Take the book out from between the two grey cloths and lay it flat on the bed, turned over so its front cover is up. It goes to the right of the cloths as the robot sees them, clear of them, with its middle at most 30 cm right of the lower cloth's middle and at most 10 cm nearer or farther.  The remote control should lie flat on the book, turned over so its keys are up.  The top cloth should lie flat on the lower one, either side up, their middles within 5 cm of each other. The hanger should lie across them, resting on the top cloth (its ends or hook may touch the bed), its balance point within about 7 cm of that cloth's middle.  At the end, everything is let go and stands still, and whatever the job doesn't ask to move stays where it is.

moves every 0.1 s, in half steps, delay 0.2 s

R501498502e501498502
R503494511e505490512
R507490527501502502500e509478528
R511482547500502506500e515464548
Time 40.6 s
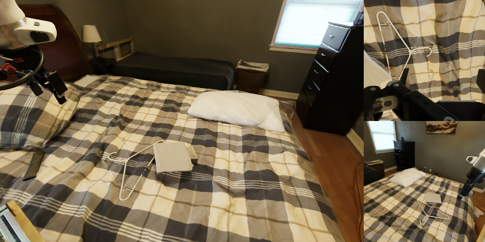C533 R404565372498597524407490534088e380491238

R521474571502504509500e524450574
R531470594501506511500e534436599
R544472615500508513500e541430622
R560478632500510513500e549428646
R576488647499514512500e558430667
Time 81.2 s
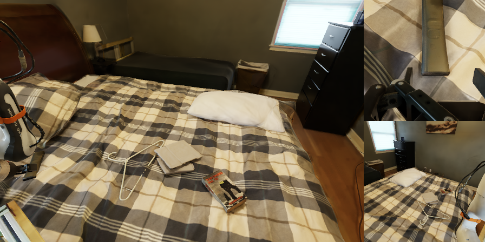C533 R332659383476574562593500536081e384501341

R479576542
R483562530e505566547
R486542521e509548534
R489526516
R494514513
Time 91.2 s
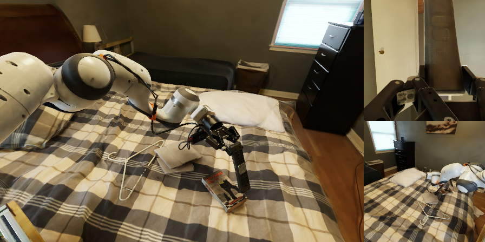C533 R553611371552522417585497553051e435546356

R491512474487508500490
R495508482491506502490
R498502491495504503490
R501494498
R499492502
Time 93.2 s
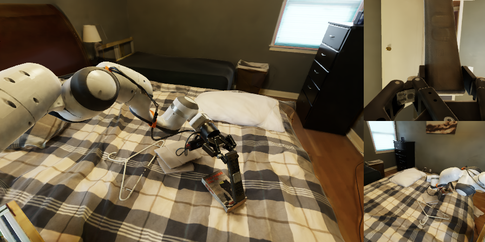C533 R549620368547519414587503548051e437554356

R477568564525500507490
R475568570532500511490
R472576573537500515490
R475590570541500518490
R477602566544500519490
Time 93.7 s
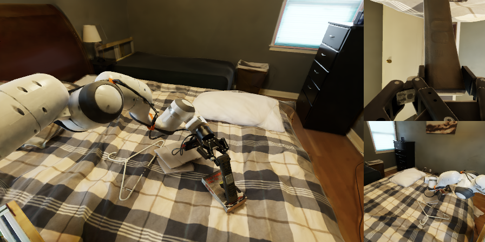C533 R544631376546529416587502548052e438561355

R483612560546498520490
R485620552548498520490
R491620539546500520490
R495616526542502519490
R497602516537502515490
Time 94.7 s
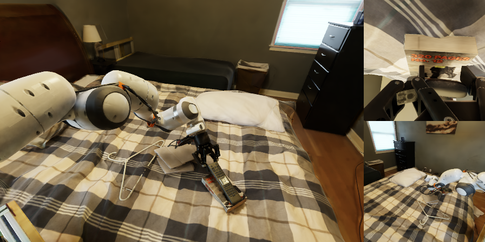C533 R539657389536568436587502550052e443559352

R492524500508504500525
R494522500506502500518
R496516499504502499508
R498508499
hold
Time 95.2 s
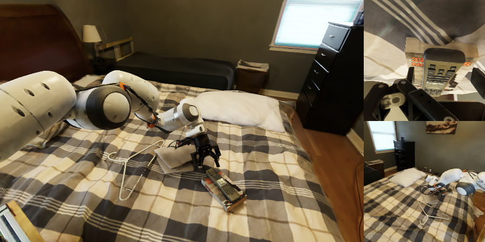C533 R539660390534570437587501549076e443559352

hold
hold
hold
hold
hold
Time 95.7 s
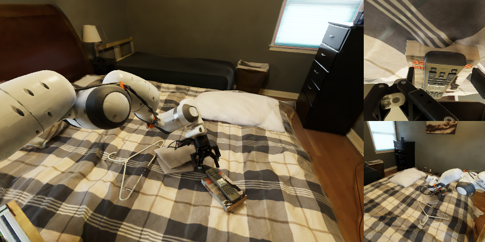C533 R538661390534570438587500548076e443558352

R497466503
R495432509
R492398512
R488378513
R481368509
R476368503493498502500
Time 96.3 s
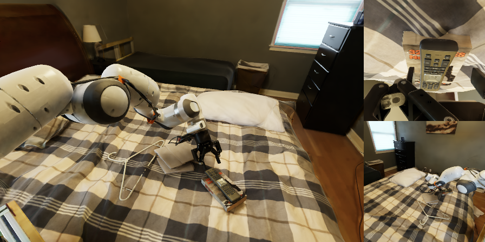C533 R539653392534572439588498548076e443553352

R479404494491498502500
R485442487489498501500
R489472480487498500500
R495490480487498500500
R497494482487496500500
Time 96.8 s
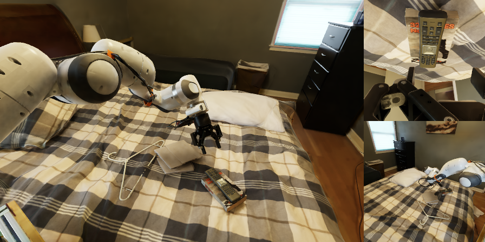C533 R537636395534574441588498548076e440540352

R500490487490496499500
R502486492490496497500
R504488495492498498500
R502492499
R504496501
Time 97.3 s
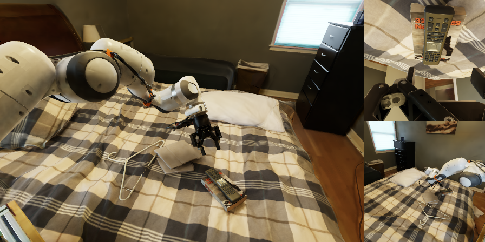C533 R536635393534571439588500548076e439540353

R506500502
R505500504
R505502504
R503502505
R503504503
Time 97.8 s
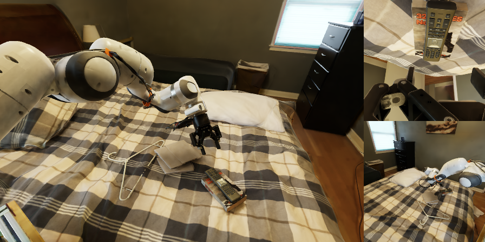C533 R536634392534570437587501549076e439540353

R503504503
R502506501
R502506501
R502504501
hold
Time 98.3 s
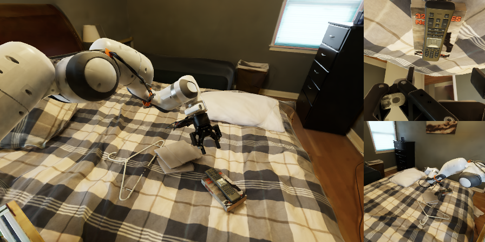C533 R536634393534570438587501549076e439540353

hold
hold
hold
hold
hold
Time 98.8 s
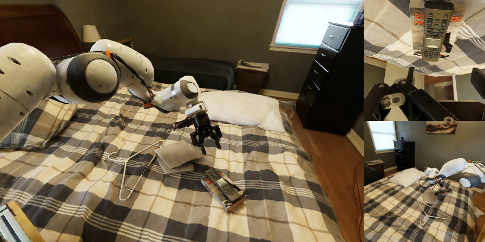C533 R537634393535570438587500549076e439541353

hold
R487514515507498504500e496494501
R459542557521492514500e491492504
R416578617542486527500e481488507
R373602680562478537500e471484512
R338604720578476539500e460478515
R374570661559484527500e466476511
R368548661561488526500e464470510
R366528665567492526500e464466508
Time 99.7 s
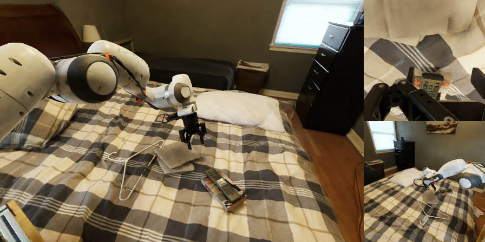C533 R519649420524591465582500558076e437541355

R367512672574496524500e463462506
R383494643565500519500e463458506
R415482592547504511500e468458503
R451480540527504506500e478458498
R477482506514504502500
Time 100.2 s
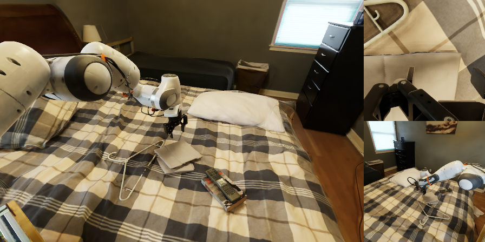C533 R496656453510599507579488561076e431541357

R491486489506504502500
R494488486504504501500
R493490488504504501500
R493490488504504501500
R492494483
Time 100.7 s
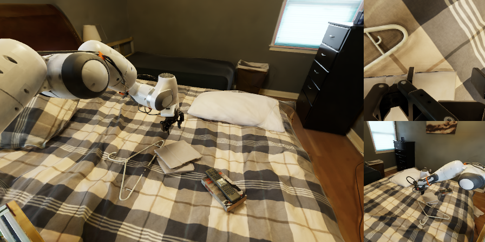C533 R492655458509599514579485560076e430539357

R490504478
R488514478
R490518483
R495516490
R499508498
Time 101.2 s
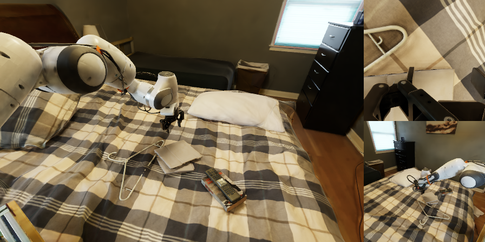C533 R492652457508598516580484558076e429536357

R503502503
R505498506
R505498506
R505498506
R505498506
R505498504
R505500504
R504502501
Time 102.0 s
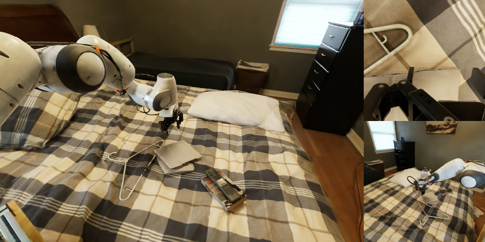C533 R491653455508599515580484558076e429535357

R504504501
R502504501
R502534499500502500494
R502564499500502500494
R502590499500502500489
R505606504501500498494
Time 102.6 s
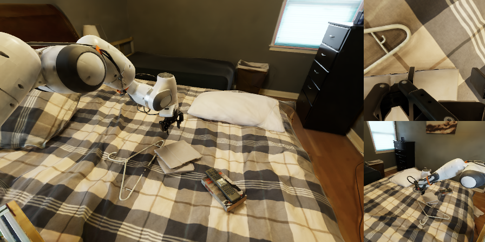C533 R491654455508599515580485558073e429536357

R515598500502500499491
R520584497
R524554490
R523526484
R519508478
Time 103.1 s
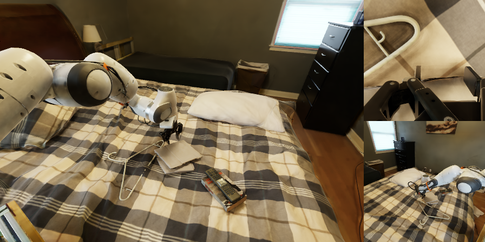C533 R492670452509599513580485558060e430546358

R513500470
R507500462
R500500456
R495496453
R494492450
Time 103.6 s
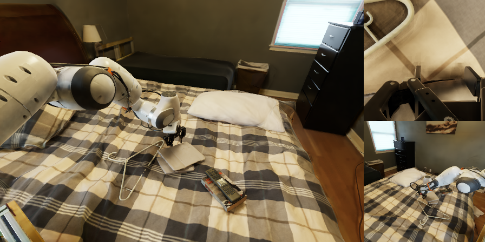C533 R496673449510598515580483557060e432547358

R489492457
R487492467
R482476491
R478462510
R480424513
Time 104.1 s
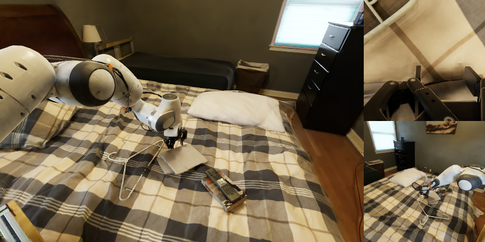C533 R498673444510598515580483557060e433543357

R481392509
R480370498
R479358486494500505500
R478396475493500504500
R478438469493500502500
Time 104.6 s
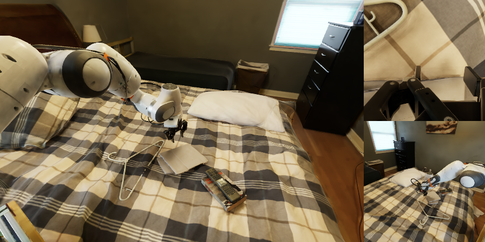C533 R498659449510598518580481557060e432537356

R479478465491500502500
R481500465491500502500
R484506470491498502500
R486502475494498500500
R491496481
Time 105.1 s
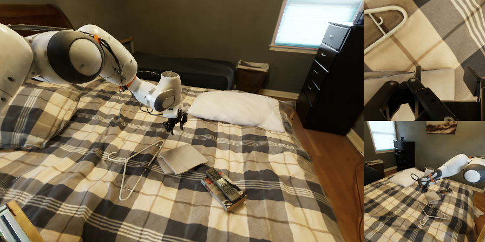C533 R496649449509598518580483557060e430528353

R493490488
R497490495
R499494498
hold
hold
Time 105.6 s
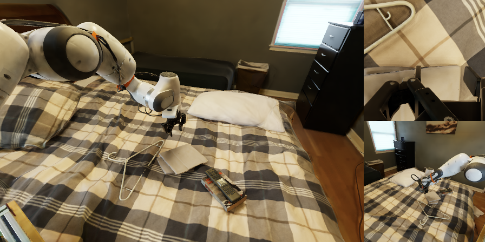C533 R495648446509598516580484558060e430526353

R501504502
R501504502
R501502504
R501502504
R501502504
R501502504
R503502503
R503502503
R516504501499486498500
R528506498496470493500
R541508495495456490500
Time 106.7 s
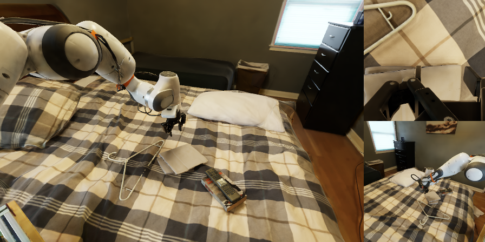C533 R495648445509598515580484558060e430525353

R549510496495448490500
R553512497496446491500
R552514499496444493500
R549514502498444493500
R549514504498444493500
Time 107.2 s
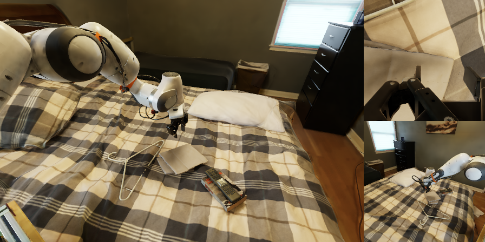C533 R501648443512598513561482577060e432526352

R549514504498444491500
R548514506496442491500
R548514506496442491500
R548514506498442491500
R548514506498442491500
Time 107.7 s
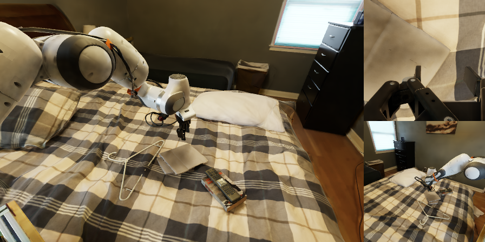C533 R510649441513598513531483593060e438529350

R551514504498442491500
R551512504499444489500
R550514506499444489500
R550514506499442489500
R550514508499442489500
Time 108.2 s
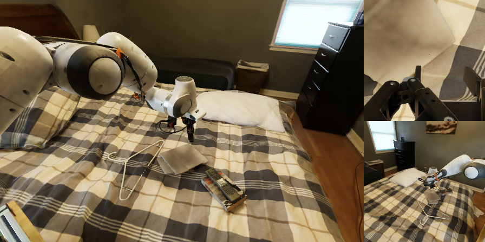C533 R518651439514598514498487599060e444532347

R552514509499442489500
R552514509499442489500
R552522507499442489500
R550530506499444489500
R541556508500454492500
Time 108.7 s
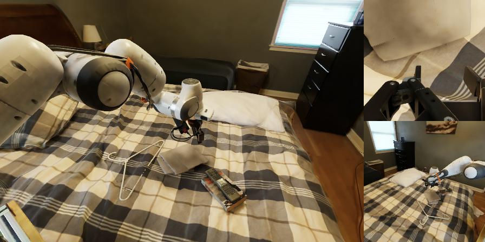C533 R525652437516598515464492593060e449536345

R533580510502464494500
R523596513503476497500
R516604517505484497500
R504586514507490498500
R495564509509492496500
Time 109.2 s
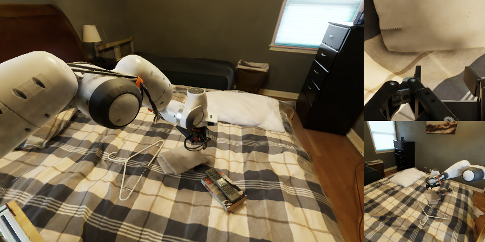C533 R530662435515598515444496583060e453544344

R491536504509494496500
R484514499509494496500
R474510490507494498500
R464510481506494500500
R455510475
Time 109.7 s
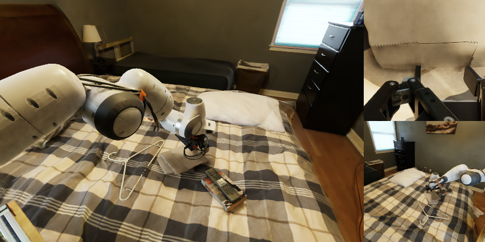C533 R529671435516597516442496582060e454551344

R449512468
R444512463
R441512460
R449512467
R456514471
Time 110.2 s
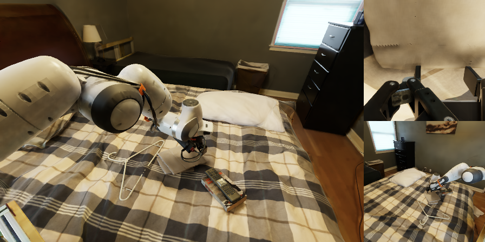C533 R526670433517597519441495581060e453546344

R475498486
R492482500
R495444503
R496406501
R494372498
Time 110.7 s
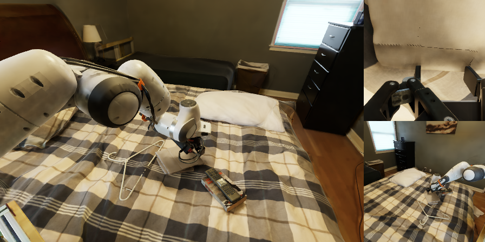C533 R523670431517597519441495580060e453541343

R490354493
R486390485
R482434482
R481476480
R482500484
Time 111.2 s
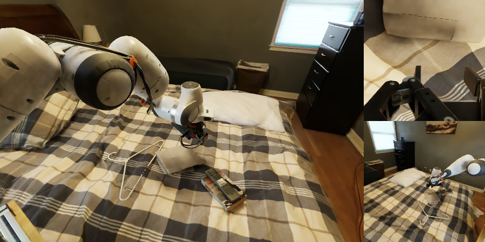C533 R525650434517597519441495580060e451531341

R485506487
R490500493
R495494496
R498490499
R499492502
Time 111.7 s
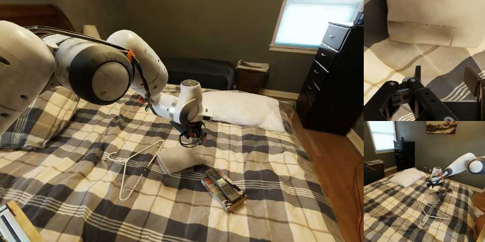C533 R523649431515597517441495580060e451527340

R499494502
hold
hold
R501504502
R501504502
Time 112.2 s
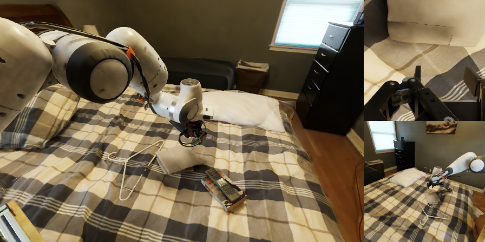C533 R523648431515597518441494580060e451526339

R503502503
R503502503
R503502503
R503502503
R503502503
R489504501498498499500e494498505
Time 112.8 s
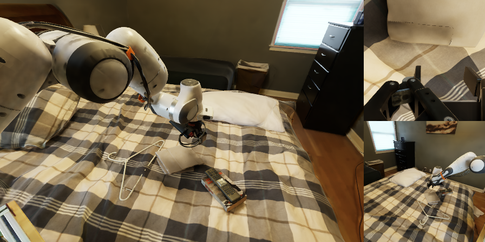C533 R523648431515597519440494580060e451526339

R452512494494488500500e486484504
R396520484487472502500e472464502
R337528467482456505500e456440500
R290526443475442507500e441418495
R264518415473434507500e431400486
R261508391471432506500e428394477
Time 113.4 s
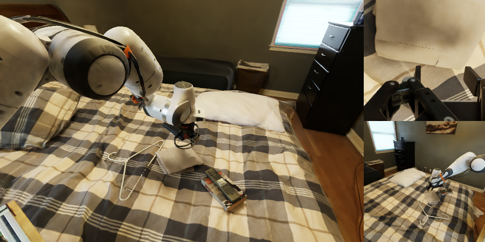C533 R508653430509598516430495571060e448523340

R280498376474434505500e429396471
R321492377479444502500e439408468
R378486398485458500500e453428470
R437482430490476497500e470450475
R479482456495488496500
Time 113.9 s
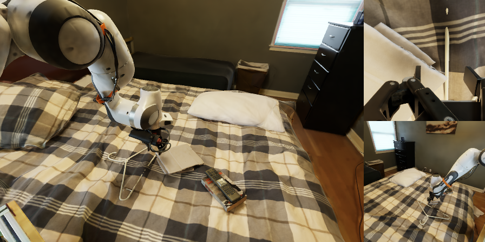C533 R467658416499600503408498539060e438510339

R500484477497494495500
R506488487499496496500
R507490490
R507492490
R507492492
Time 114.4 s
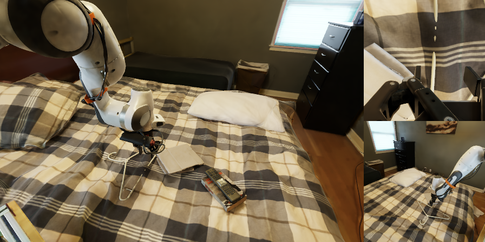C533 R461657410498600500405498532060e435506336

R506494495
R503496497
hold
hold
hold
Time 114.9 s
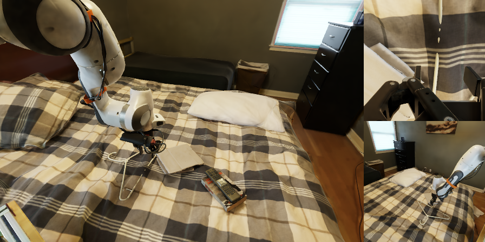C533 R462656409500600500405500531060e435505336

hold
hold
hold
R499530504500500500489
R499560504500500500489
